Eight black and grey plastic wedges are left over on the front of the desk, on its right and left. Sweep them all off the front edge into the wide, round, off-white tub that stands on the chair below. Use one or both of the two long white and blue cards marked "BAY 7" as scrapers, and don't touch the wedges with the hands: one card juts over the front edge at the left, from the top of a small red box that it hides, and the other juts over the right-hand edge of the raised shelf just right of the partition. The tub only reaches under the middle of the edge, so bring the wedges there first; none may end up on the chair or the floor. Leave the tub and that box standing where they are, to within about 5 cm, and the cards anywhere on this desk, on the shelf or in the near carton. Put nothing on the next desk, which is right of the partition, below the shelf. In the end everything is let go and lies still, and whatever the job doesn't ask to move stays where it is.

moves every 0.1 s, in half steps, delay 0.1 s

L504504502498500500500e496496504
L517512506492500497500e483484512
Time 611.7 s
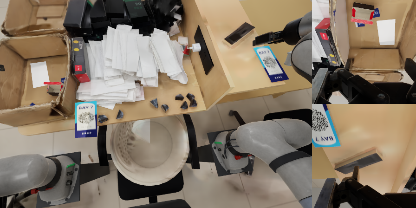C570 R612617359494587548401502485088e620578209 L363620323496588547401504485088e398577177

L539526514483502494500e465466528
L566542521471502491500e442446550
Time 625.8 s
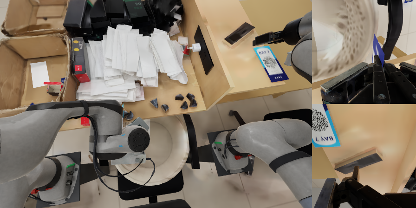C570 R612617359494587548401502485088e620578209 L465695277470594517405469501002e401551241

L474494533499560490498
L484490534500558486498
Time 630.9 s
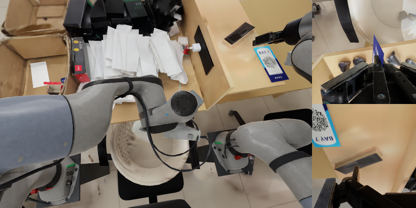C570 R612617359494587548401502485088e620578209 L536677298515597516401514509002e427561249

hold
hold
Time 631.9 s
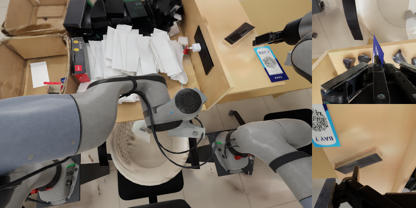C570 R612617359494587548401502485088e620578209 L543676301518597517402518504002e431564251

L584518539496484485498
L594514543496482483498
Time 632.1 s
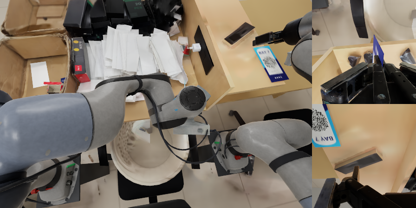C570 R612617359494587548401502485088e620578209 L548677304520596517402520501002e435567252

L579510535496486485498
L580512537496486485498
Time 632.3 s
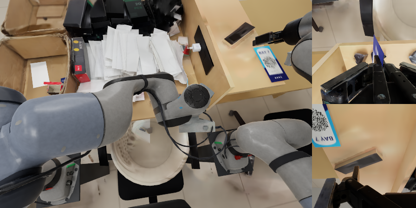C570 R612617359494587548401502485088e620578209 L554678306523596518403524497002e439570253

L584514539496484483498
L592514544494482483498
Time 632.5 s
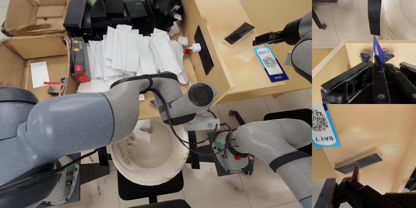C570 R612617359494587548401502485088e620578209 L559679308525595518404526493002e442573255

L586528542496484483498
L578542539496486485498
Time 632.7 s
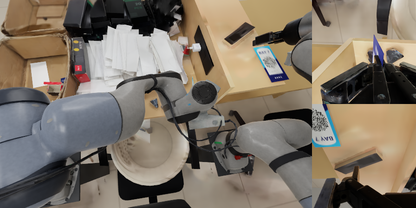C570 R612617359494587548401502485088e620578209 L565680311527594519405530489002e445577256

L555558526497492490498
L536566518497494492498
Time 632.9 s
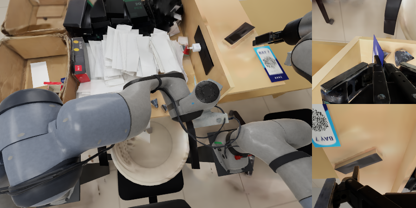C570 R612617359494587548401502485088e620578209 L569684313529594519406532487002e449581257

L521562510497496494498
L513552507496498496498
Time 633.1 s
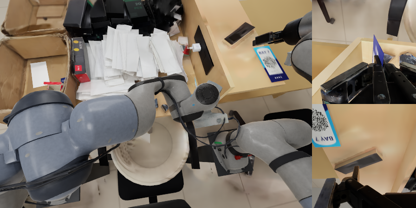C570 R612617359494587548401502485088e620578209 L570689314530593520406533486002e451585258

L495532506
L479518504496500500498
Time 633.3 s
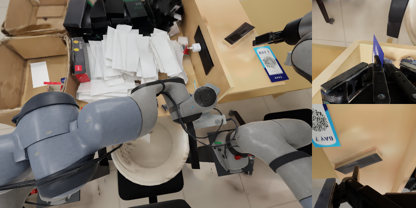C570 R612617359494587548401502485088e620578209 L570693314529594520406532486002e452586259

L456504499496502504498
L434498495495502508498
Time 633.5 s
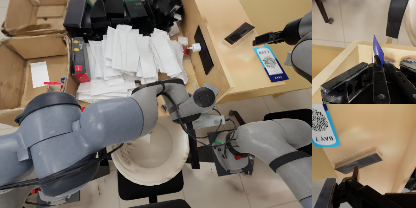C570 R612617359494587548401502485088e620578209 L570695314529594520406532486002e452587259

L413492488494504513498
L393486482494506515498
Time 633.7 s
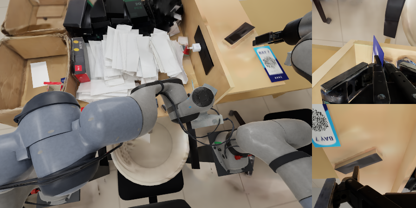C570 R612617359494587548401502485088e620578209 L567695314527594519406530485002e451585259

L380484479494506519498
L372484478494508521498
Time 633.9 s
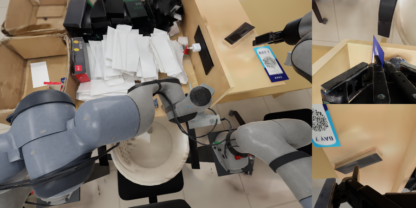C570 R612617359494587548401502485088e620578209 L561695314524595518405527485002e449582258

L374484476496506522498
L378484477496506522498
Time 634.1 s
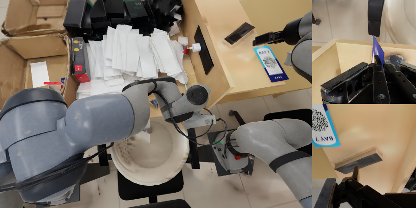C570 R612617359494587548401502485088e620578209 L554695313519597517404522485002e447579258

L398486479496494518498
L418486479496484516498
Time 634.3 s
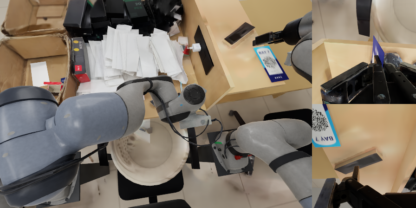C570 R612617359494587548401502485088e620578209 L548695312515598516403517485002e444576257

L441488484499468512498
L461490486499456510498
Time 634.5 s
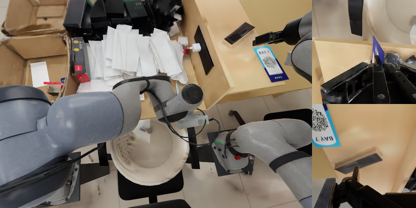C570 R612617359494587548401502485088e620578209 L544694311511598516404514478002e443575256

L473492493499450510498
L480492502499448510498
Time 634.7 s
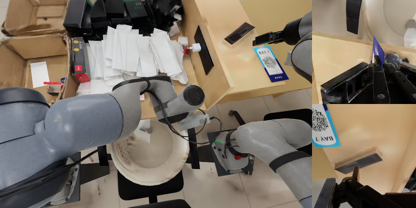C570 R612617359494587548401502485088e620578209 L542694310507598516407513465002e443574254

L485490512499448508498
L490494519497446508498
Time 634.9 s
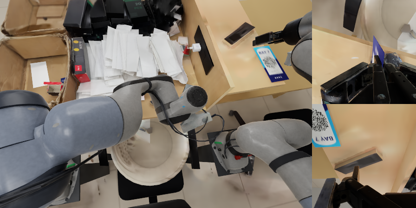C570 R612617359494587548401502485088e620578209 L541693310503599516412511453002e444574253

L491500513497446508498
L489506505495446508498
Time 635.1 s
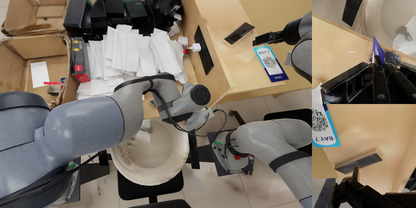C570 R612617359494587548401502485088e620578209 L540692311499599517420509441002e445575253

L486508496493446505498
L481508490491444505498
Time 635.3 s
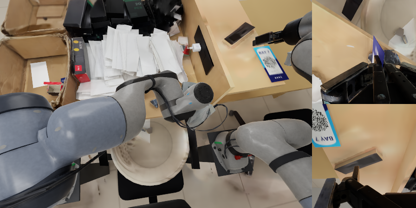C570 R612617359494587548401502485088e620578209 L539692312496599516428508431002e445576253

L475510489489444505498
L471510487489444507498
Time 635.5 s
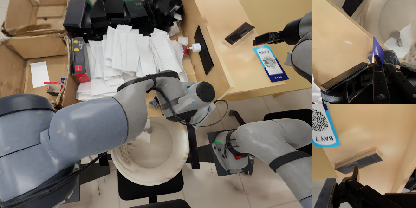C570 R612617359494587548401502485088e620578209 L538692311493599514439507421002e446576252

L461510490487448507498
L453510489487450505498
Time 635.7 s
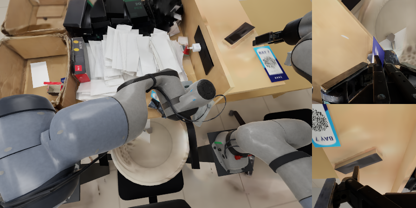C570 R612617359494587548401502485088e620578209 L536692311490599511450505413002e446577253

L432510493490460503498
L414508495492468503498
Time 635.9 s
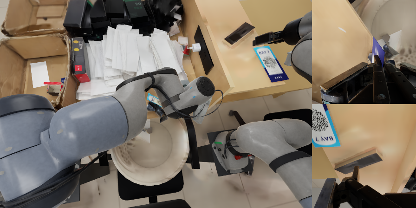C570 R612617359494587548401502485088e620578209 L533692312488599509460503408002e446576253

L423506490492480501498
L411500482492484499498
